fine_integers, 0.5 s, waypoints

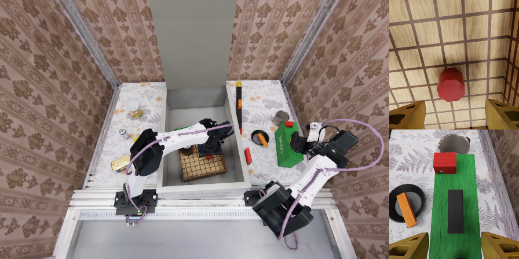R 215 -441 177, 71 -8 -70, -12 -99 0, 44. L 199 -46 69, 1 -3 -100, 13 -99 3, 50. Camera -108 3 845, 50 3 -87, 0 -100 -3
21498,-44132,17724,28560,-1730,11897,4426,19888,-4619,6865,31061,1990,166,4989

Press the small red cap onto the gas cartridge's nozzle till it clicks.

21467,-44073,17687,28624,-1776,11851,4356,19726,-4340,4053,31051,2464,107,4964
